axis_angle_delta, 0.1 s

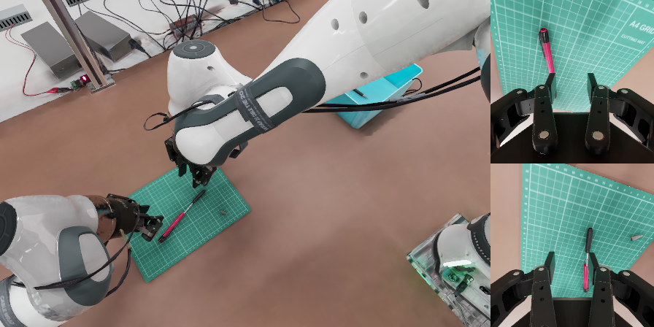R 503 -73 69, -9 24 -97, -95 -32 1, 43. L 470 43 69, 16 -43 -89, 93 36 0, 40. Camera 153 -4 764, 39 -26 -88, -55 -84 0

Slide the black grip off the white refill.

right position: -0.4 -0.1 -0.2; rotation: -0.90 -0.39 0.21 0.1; gripper: 4.4
left position: -0.4 -0.6 -0.3; rotation: 0.96 0.29 -0.01 2.0; gripper: 4.0
